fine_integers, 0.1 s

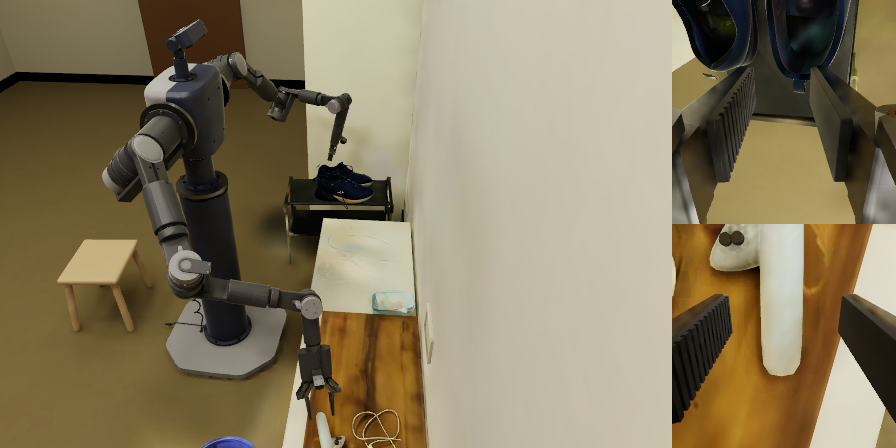R 556 -673 65, 17 -44 -88, -94 -35 0, 57. L 377 623 183, -24 23 -94, 5 -97 -25, 30. Camera 723 -1500 1331, -12 80 -59, 99 15 0
55633,-67335,6532,23104,-15994,5806,5734,37711,62278,18327,-28723,-1122,3404,3006

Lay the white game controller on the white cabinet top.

55829,-67811,5230,23096,-16057,5769,5972,37714,62265,18321,-28725,-1105,3406,3180
